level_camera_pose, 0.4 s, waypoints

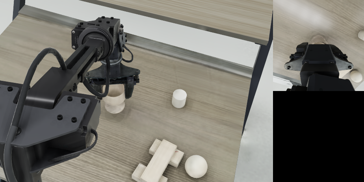R -45 518 393, 0 100 -2, 100 0 8, 48. Camera 593, 0 80 61, 100 0 0
R489629348500600498600500508048

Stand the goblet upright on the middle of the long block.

R503625327500600500595500470002
